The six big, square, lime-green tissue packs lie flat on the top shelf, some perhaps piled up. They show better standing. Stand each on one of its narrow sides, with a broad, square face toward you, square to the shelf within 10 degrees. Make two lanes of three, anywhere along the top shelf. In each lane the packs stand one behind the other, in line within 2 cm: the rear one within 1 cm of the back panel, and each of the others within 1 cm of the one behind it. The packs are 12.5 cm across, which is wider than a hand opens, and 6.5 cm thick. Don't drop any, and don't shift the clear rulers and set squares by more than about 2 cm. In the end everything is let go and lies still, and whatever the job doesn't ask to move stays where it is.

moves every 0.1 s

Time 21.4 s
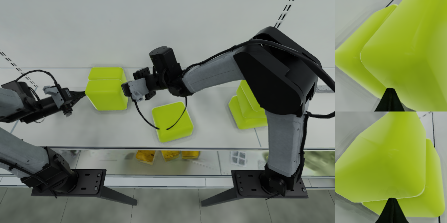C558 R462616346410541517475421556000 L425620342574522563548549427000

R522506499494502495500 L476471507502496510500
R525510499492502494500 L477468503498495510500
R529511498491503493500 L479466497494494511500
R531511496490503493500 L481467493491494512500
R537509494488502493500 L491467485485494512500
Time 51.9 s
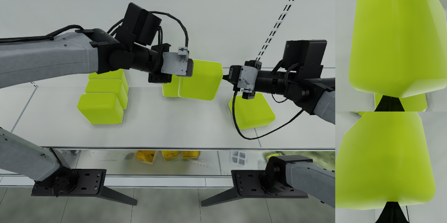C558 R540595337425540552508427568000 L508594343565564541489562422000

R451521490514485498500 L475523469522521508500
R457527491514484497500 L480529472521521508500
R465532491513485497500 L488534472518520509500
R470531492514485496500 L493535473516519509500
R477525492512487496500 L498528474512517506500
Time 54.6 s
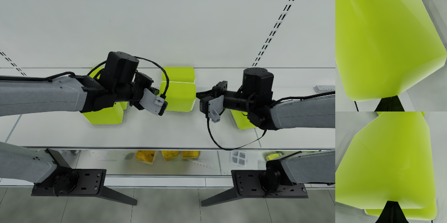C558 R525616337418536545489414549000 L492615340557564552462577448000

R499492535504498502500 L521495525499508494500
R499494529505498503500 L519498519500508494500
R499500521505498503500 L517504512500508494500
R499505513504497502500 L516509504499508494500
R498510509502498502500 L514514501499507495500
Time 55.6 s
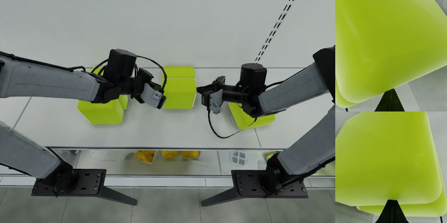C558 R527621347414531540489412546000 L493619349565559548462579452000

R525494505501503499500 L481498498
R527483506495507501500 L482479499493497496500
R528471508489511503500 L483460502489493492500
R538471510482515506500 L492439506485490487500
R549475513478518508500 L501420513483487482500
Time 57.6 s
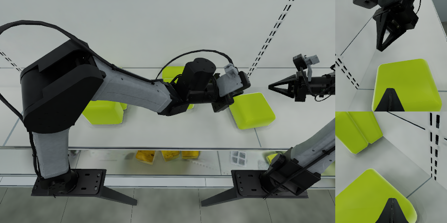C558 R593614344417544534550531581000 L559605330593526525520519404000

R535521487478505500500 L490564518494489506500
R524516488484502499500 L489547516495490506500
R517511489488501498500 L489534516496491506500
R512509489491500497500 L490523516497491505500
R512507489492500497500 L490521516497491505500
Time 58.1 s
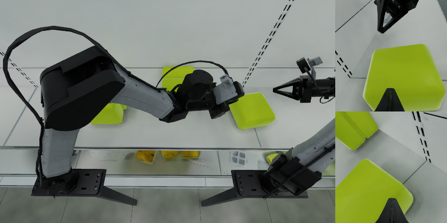C558 R597617344417546532551541575000 L558614330593528525521517404000

R511507490493500497500 L490521516497491505500
R512507490494500497500 L490521516497491505500
R509507491495500497500 L491520515498492505500
R506505493496499498500 L492516511498494504500
R502503496497499499500 L494509508499496502500
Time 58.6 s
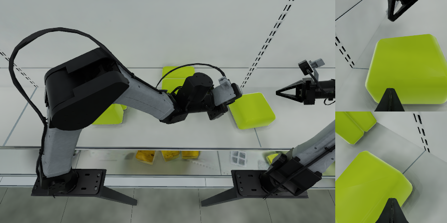C558 R600618342418549530553544573000 L557618332590532530526516405000

R501502498 L496503506
L498501505
L499501503
hold
hold
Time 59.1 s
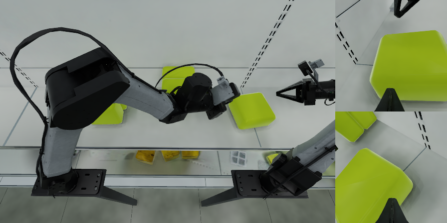C558 R600619341418550529552544573000 L556619333589533532528516405000

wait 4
R498514501 L502513501
R497528501 L503528502
R495536500 L503539502
R490536497498501503500 L503539502
R483526496498501503500 L510523503
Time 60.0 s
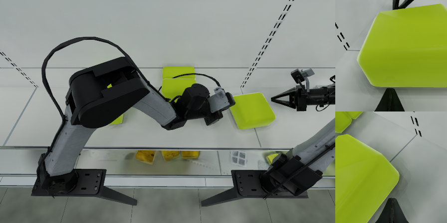C558 R601630342420551530554541573000 L556633334588535531528516405000

R477517495498500503500 L518510505
R470505492498500504500 L527494505502501498500
R464498492499500503500 L533482503502501496500
R471491494 L527479500502501496500
R481484498 L520481498502501497500
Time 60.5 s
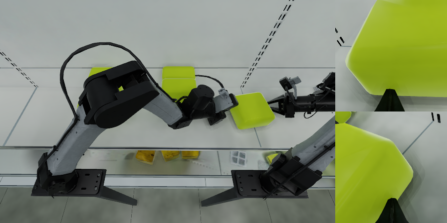C558 R594635339420552529554544571000 L561637337587536532528515405000

R484486498 L518482495502501497500
R485489499502499503500 L518482494502502496500
R485490499502499503500 L518478493503502495500
R485489500502499503500 L517475493502502495500
R485482499502499503500 L517462493502502495500
R485474499502499503500 L517450493502502495500
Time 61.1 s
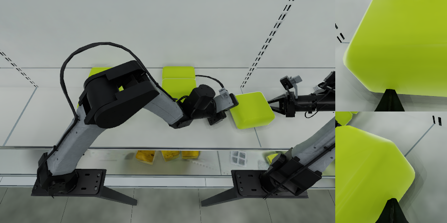C558 R593633338420552530555545571000 L560638337586540532529515405000

R485467500502499502500 L517438492503503494500
R487464502503499501500 L520424493505503491500
R488458503504499500500 L519412493506503489500
R487452504504499500500 L518404493506503488500
R481443503509497499500 L512393491510504489500
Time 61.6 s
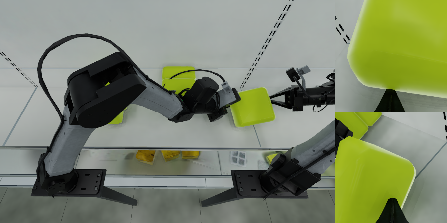C558 R590620337419551528554547570000 L558630336583546532529514405000

R475437501513496500500 L507386489514505491500
R465437497521492500500 L495386486522508496500
R458440495529488500500 L484389483529511500500
R447451491533485500500 L471402478534513502500
R439461487535484501500 L462416475536514504500
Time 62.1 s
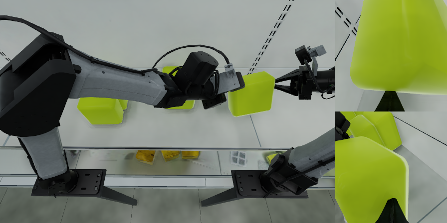C558 R579598335417544533547526584000 L547605334579547538522536409000

R431473482533483501500 L455435474536514506500
R429480480533484502500 L452447475536515508500
R432485478528485503500 L455457476533514507500
R436487477521487506500 L461463477531514506500
R444489477514489507500 L469468479527513505500
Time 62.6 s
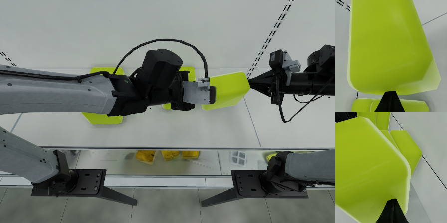C558 R557594331413536534528479594000 L524597328575546547504568426000

R449491475507491509500 L474472481524512504500
R454494475503491510500 L478475482521511503500
R456497473501491510500 L480478482520511502500
R458503472500490509500 L481485483519511502500
R459506472500489507500 L482491483519511502500
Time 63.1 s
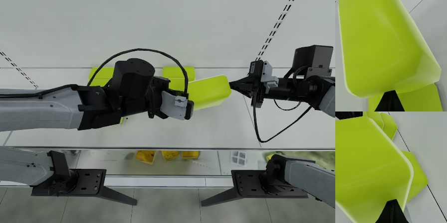C558 R543594328411529535521459589000 L511597324574544552492582443000

R460513472501488506500 L481496484519511503500
R462517472504487505500 L481499485519511503500
R465523472505486504500 L483504486520511503500
R467528474506486502500 L484507487521511504500
R471533476507486501500 L487511489520510504500
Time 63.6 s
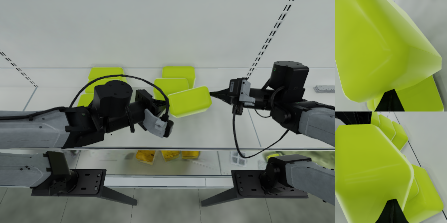C558 R531601325407523530513445583000 L499607321573540556480590461000

R476536477507487500500 L490512490520510504500
R482532479505489499500 L495507492517509503500
R487528480504490498500 L499504493514509503500
R491516483504492499500 L504495495510508500500
R493509485503494499500 L507489496507507498500
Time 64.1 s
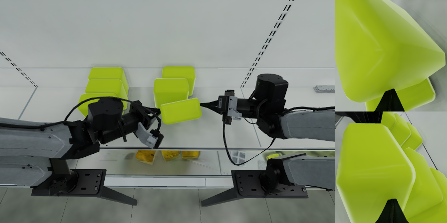C558 R526610322405522524506440579000 L494615319572537558472593476000

R494504485502495500500 L509486495505506497500
R495503486501495500500 L510486495504506496500
R495503486501495500500 L510486495503506496500
R495503486501495500500 L510486495502505496500
R495502487501495501500 L509486495502505496500
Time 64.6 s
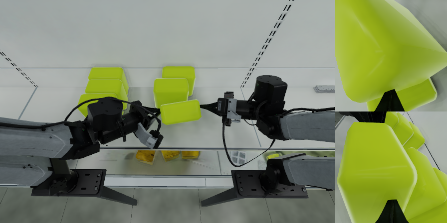C558 R526611321406523524505439579000 L494615319573537558470593479000

R496500489501496501500 L509486496502504496500
R496498492500496501500 L508486497502504495500
R496498493500496501500 L508486497501504495500
R496498493500496501500 L508486497501503495500
R496498493500496501500 L508486497501503495500
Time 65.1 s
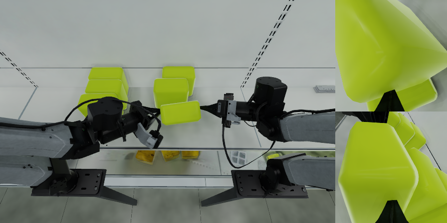C558 R526612320406523524505438579000 L494615319573537558470593479000

R496497493500496501500 L508486497501503495500
R496497493500496501500 L508486497501503495500
R496497493500496501500 L508486497501503495500
R496497493500496502500 L508486497501503495500
R496497493500496502500 L508486497501503495500
R496498493500496501500 L508486497501503495500
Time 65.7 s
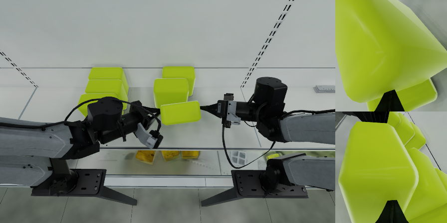C558 R526612320406523524505438578000 L494615319573537558470593479000

R496498493500496501500 L508486497501503495500
R496497494500496501500 L508486497501503495500
R493498504495496502500 L507487507497503495500
R489499514491496502500 L507489517492503495500
R487497523488496502500 L506488524489504495500
R488491530489497503500 L508485528488504494500
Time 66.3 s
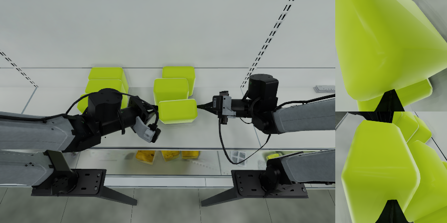C558 R524615324406526520503447585000 L492617325572543555469590470000

R488492528489497503500 L510487524489504493500
R489496525490498503500 L512491520489505493500
R493502517493498503500 L512498511492506494500
R497506511496498503500 L511502504494506494500
R498510506498498503500 L512507499496506494500
